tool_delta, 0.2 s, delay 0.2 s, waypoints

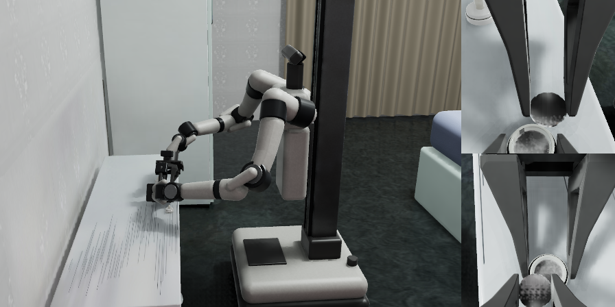R -238 790 1812, -4 66 -75, -100 0 5, 18. L -249 815 1787, 5 45 89, 100 1 -6, 28. Base. Camera 826, 0 34 94, 100 0 0

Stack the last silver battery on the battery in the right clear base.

R504506508499501499497 L500500501500501499496 B500500500
